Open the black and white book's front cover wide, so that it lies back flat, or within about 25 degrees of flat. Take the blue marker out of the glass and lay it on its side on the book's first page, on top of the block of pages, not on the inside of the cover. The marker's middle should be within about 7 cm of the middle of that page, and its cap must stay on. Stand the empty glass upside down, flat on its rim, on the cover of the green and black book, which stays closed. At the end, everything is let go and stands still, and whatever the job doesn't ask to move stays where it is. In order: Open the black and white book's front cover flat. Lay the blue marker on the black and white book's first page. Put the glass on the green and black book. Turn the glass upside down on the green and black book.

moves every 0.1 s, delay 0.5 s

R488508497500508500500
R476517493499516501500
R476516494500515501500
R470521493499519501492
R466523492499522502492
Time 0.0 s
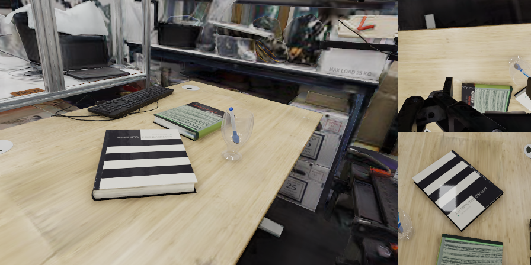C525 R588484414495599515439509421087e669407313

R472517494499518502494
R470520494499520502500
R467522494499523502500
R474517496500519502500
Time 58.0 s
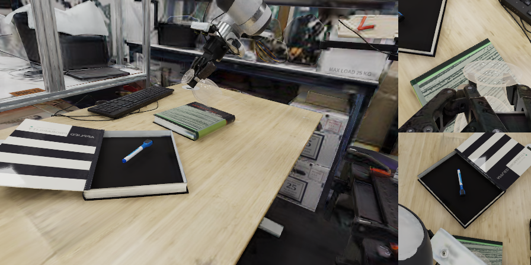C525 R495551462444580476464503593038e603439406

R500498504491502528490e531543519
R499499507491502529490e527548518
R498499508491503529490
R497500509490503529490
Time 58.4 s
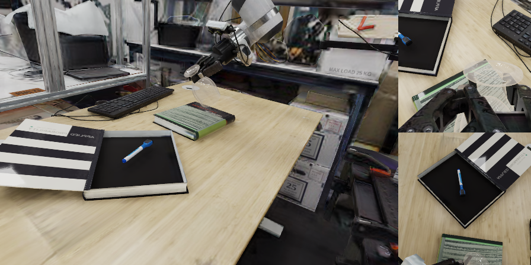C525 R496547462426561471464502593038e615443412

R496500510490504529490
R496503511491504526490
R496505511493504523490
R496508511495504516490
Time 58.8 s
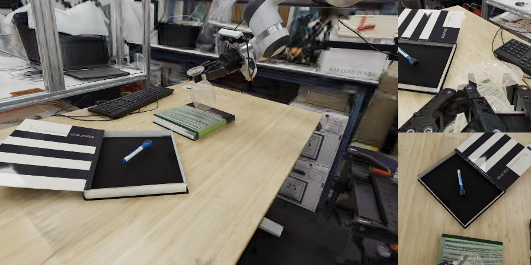C525 R498546461414537465462502593038e624453417

R496509510497504510490
R496506509499504506490
R496506507500503504490
R497507506500503502490
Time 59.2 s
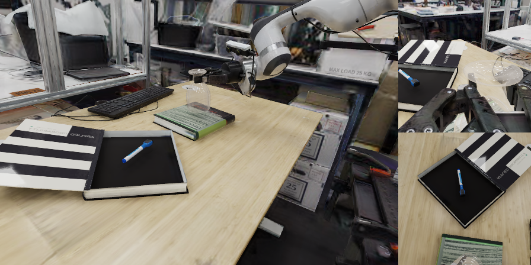C525 R498546460408512462462501592038e629467420

R497510504e490504499
R497512503e489504499
R497511503
R498510503
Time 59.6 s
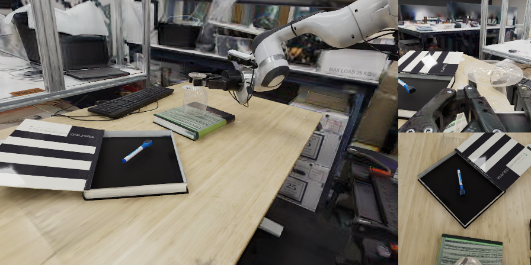C525 R498548462407502463463501593038e630476420

R498508503
R499507503
R499507503
R499507502
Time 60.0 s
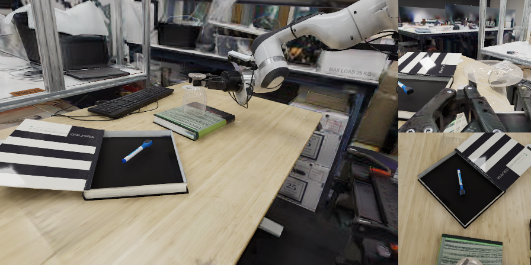C525 R497548462407501464464501593038e629477420

R499505501
R499502500
hold
hold
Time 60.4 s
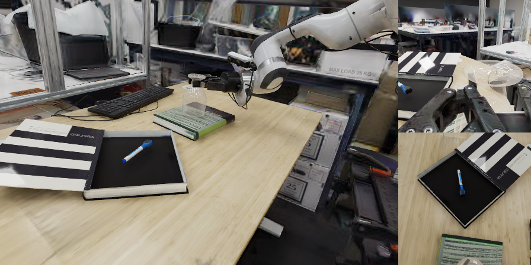C525 R497549463407500464464501593038e628477420

hold
hold
R501500500500500500537
R501500500500500500537
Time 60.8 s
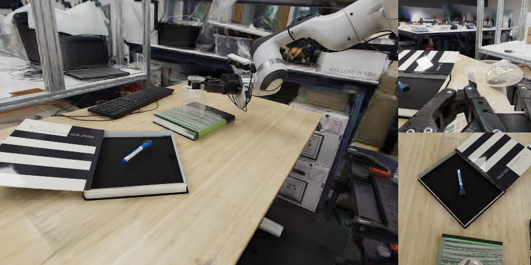C525 R497551463406500465465500594038e627478420

R501500500500500500537
R501501500500500500529
R501502500500500500519
R501502499500500500510
R501502499
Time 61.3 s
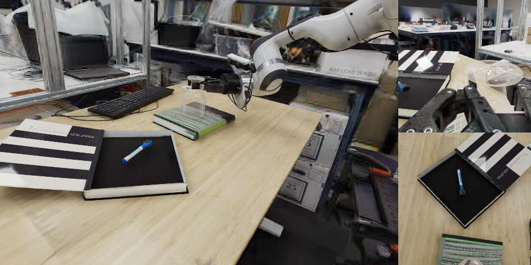C525 R497551463406500465465500594041e627478420

R501502499
R501502499
R501502499
hold
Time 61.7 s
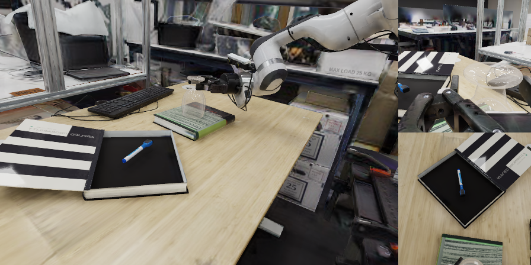C525 R497551463406500465465500594074e627478420

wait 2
R515499505500500500508
R529497511500500500508
R530496511500500500506
R538488512500499499504
R541480510501498498505
R543462508501497498500
R545447507501497497500
R532457502501496496500e519451496
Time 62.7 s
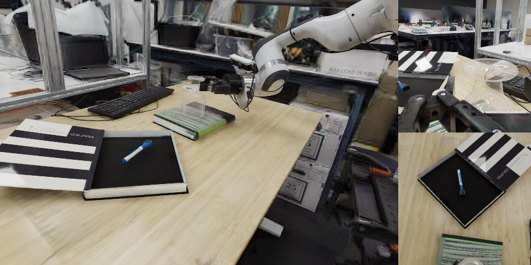C525 R500551465406499466466500594083e629478420

R519471496500496495500e510461496
R506487491499497494500
R499496489498498495500
R498499491497499496500
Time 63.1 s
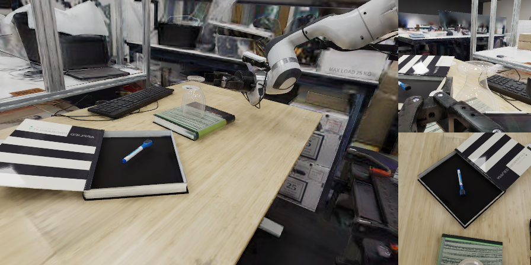C525 R512545471405496468468499595087e636475420

R498500495497499496500
R499499499498500496500
R499498501499500497500
R498498501
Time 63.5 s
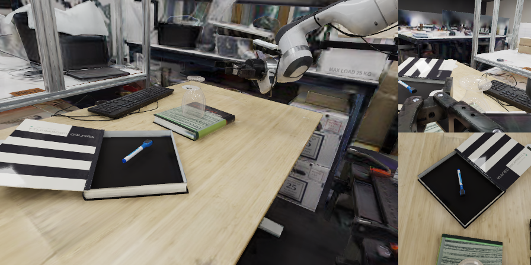C525 R518536473406498466466497594087e641466419

hold
R498502500
R499502500
R500502501
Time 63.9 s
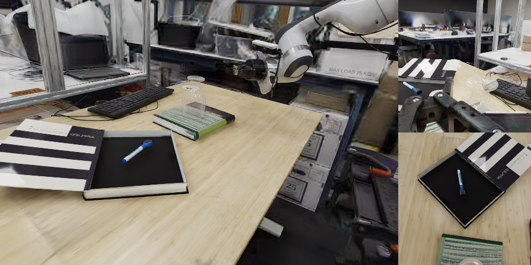C525 R518536471406498465465500594087e641465419

hold
hold
hold
hold
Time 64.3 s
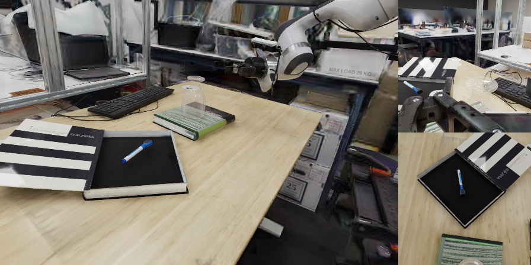C525 R518535471406500465465501594087e640463419

hold
hold
hold
hold
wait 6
